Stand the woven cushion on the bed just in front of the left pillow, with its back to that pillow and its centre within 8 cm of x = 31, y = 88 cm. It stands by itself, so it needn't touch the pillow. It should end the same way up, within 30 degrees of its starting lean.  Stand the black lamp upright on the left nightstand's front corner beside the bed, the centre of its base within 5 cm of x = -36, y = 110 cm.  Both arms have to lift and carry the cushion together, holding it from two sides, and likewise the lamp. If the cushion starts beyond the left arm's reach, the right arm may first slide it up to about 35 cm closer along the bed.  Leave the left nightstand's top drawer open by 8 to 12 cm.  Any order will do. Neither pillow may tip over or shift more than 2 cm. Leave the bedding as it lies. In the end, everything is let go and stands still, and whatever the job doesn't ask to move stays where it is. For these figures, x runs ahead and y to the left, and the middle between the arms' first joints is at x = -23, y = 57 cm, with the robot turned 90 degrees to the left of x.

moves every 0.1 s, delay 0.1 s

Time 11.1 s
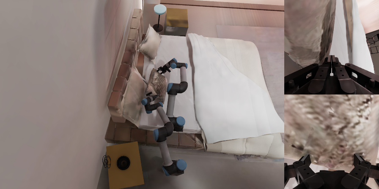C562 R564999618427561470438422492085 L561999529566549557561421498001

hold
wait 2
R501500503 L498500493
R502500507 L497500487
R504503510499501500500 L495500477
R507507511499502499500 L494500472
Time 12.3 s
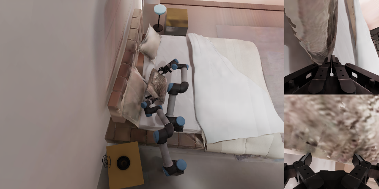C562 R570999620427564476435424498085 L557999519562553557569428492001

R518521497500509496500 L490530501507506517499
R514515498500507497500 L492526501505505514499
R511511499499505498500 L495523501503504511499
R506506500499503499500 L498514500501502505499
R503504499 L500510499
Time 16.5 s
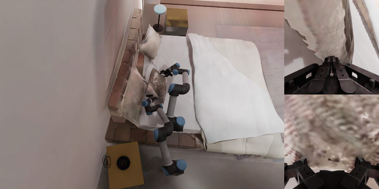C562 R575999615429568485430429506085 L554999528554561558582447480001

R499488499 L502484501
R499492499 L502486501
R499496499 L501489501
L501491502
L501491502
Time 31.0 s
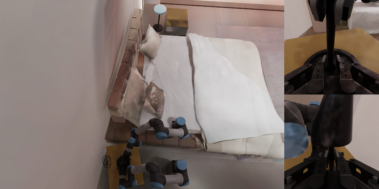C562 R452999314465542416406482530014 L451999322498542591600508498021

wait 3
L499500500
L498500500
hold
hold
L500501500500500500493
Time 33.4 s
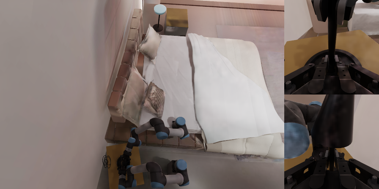C562 R452999315465542416406483530012 L450999323499542591600508498012

R501479499 L499480499
R501487499 L500487499
R501492499 L499492499
R501496498 L499496499
R501496498 L499496499
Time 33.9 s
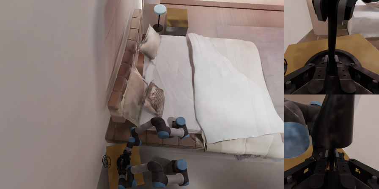C562 R452999315465542416406483530012 L450999323499542591600507498012

R501496498 L499496500
R501496498 L499496500
R501496498 L499496499
R501496498 L500497499
R505496503500501501490 L504497504
R510496508 L508496509
R520496519500502501490 L519496520500502501490
R527496526500503501490 L527496528500504501490
R533496533499504501490 L533496535500505501490
R534496534499504501490 L534496536500504501490
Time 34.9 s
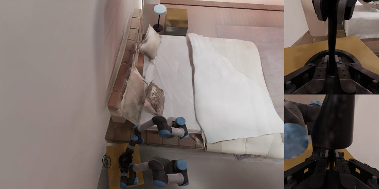C562 R460999322462543418407483534012 L458999330501542591600508495012

R535496535499504501490 L534496537500504500490
R535496534500504501490 L535496537500504500490
R532496533500504501490 L532497535500505500490
R531497530500503501490 L531497533500504501490
R522502522 L522503524500503501490
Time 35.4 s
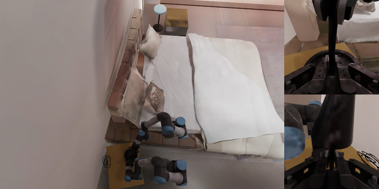C562 R476999339456542421410483541012 L475999347508542590599507487012

R516508513 L515508516
R507514504 L506515507
R504518501 L503518504
R502515498 L501516501
R502511498 L501512501
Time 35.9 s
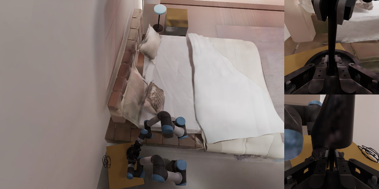C562 R480999343455542421411482541012 L479999351509542590599508487012

R502507498 L501507501
R501506498 L500506501
R501502498 L500503501
R501501498
R501500499
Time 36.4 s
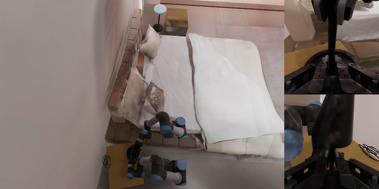C562 R480999343455542421411482541012 L479999351509542590599508487012

R501500499
R502500499
R501500499
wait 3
R501500499499501500514 L501501500500501500514
R501500499499501499505 L501501500500501500505
R501500499500500500521 L500501500500500500520
R501501499501499500512 L500500500500500500512
R501499502500500501524 L500497494500500500523
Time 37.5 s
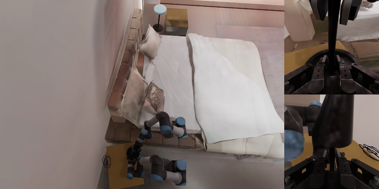C562 R481999343455542421411482541025 L479999351509542590599508486025

R502497505500501500512 L500495489500500500512
R505494512500501500509 L498488478500500500510
R508492516 L497484471
R510490521 L496478466
R511489522 L496476467
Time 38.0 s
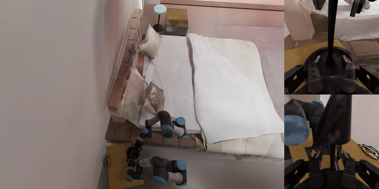C562 R483999347455541421411482541042 L478999342510542590599507486043

R511489523 L496466464
R511489523 L496458460
R510490522 L495455462
R510490521 L495458466
R507493516 L496469476
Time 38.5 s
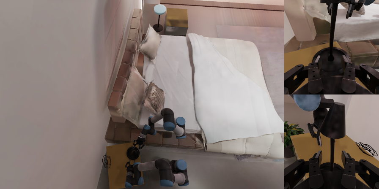C562 R489999356455541421411482541042 L477999326510542590599507486043

R505495511 L497477482
R502498506 L499489492
R501500503 L499493496
L499496499
L499496499
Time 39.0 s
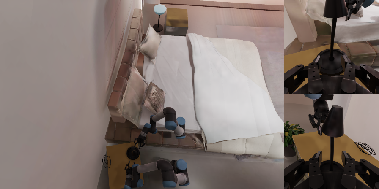C562 R490999359455541421411481542042 L476999322510542590599507486043

L499496499
L499497499
hold
hold
hold
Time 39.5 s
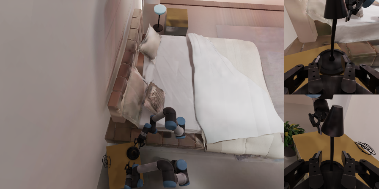C562 R490999359455542421411482542042 L476999322510542590599508486043

hold
R505503499499502500500
R510505498499504500500
R525511495497509500491
R535515493496513500491
R547524487494519500480
R550529483493522500488
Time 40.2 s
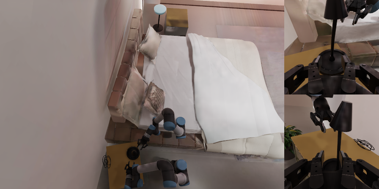C562 R499999357445538426417483553033 L476999321510542590599508486043

R545535474493523500476
R536538469493523500487
R520543459494522500480
R510546454493521500492
R501547448494520500493
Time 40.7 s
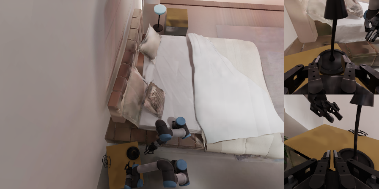C562 R515999343421531447442489581004 L476999321510542590599508486043

R499547448494519500500
R497548454495518500500
R497550460495516500500
R497548472496514500499
R498545480496512500499
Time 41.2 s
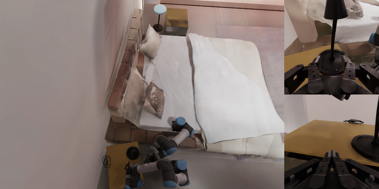C562 R513999323409527469467497594001 L476999321510542590599508486043

R498534490497508500499
R499525493498505500499
R500512497
R501506498
hold
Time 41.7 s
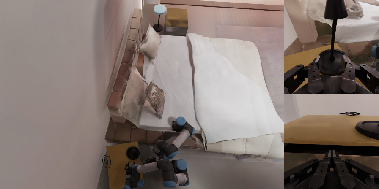C562 R512999319406526478477500597001 L476999321510542590599508486043

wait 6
R495501498
R490503496
R484505495
R482506494
R482506495
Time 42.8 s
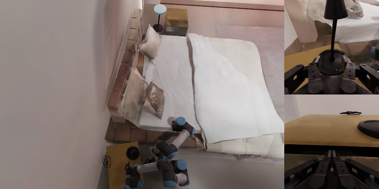C562 R508999318406526478477500597001 L476999321510542590599508486043

R484505495
R485505497
R486504497
R486505497
R486504497
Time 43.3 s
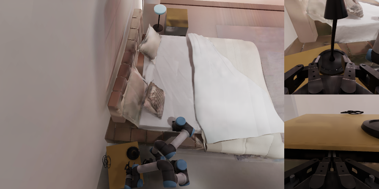C562 R501999316406526478477500597001 L476999321510542590599508486043

R485505497
R485504497
R487505497
R489505498501500498499
R493506499502500496499
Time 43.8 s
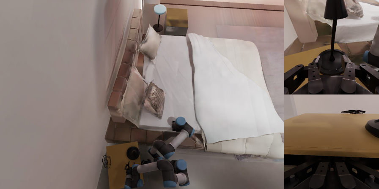C562 R495999314406526478477500597001 L476999321510542590599508486043

R496505500502500494499
R499503500502500494499
R499501500502500494499
R499501500501500496499
hold
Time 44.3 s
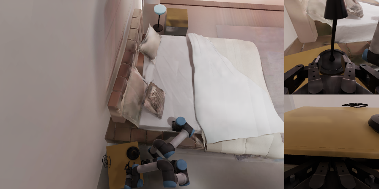C562 R494999314409535479477500597001 L476999321510542590599508486043

hold
hold
R504500502
R509500504501500499499
R521500507502500497499
R529501508502500496499
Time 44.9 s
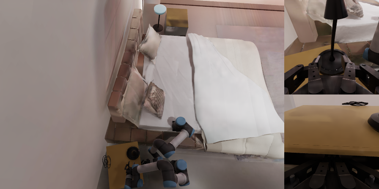C562 R497999315409537479477499597001 L476999321510542590599508486043

R535501508501500496499
R535501508501500496499
R536501508502500495499
R536501508502500495499
R530501506501501496499
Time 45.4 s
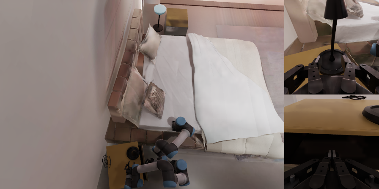C562 R512999317412543479477499597001 L476999321510542590599508486043

R524500505501501497499
R513500503
R506500501
hold
hold
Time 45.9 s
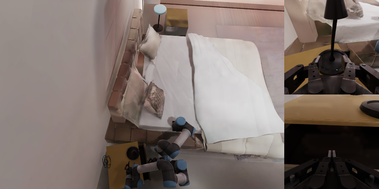C562 R519999319413546480477499597001 L476999321510542590599508486043

R500493500
R500486500
R498471502500499499499
R496461503500498498499
R494452506501497495540
R493450508502496493540
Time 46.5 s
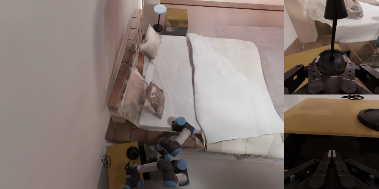C562 R519999320415548479476499597002 L476999321510542590599508486043

R494459508501496494540
R496470505501497496540
R498486502500499498540
R498492501500500499540
R499498500499500500534
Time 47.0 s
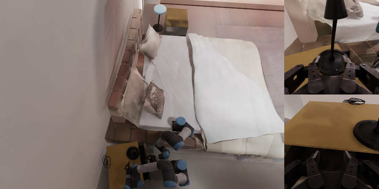C562 R517999322420555477472500596057 L476999321510542590599508486043

R499498500500500501522
R499498500500500501510
hold
hold
hold
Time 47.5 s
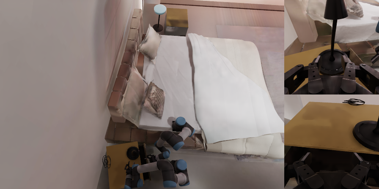C562 R517999322419554477472500596085 L476999321510542590599508486043

hold
hold
hold
hold
hold
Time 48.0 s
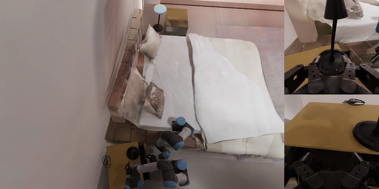C562 R517999322419554477472500596085 L476999321510542590599508486043

hold
hold
hold
hold
hold
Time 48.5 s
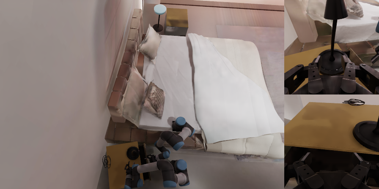C562 R517999322419554477472500596085 L476999321510542590599508486043

done
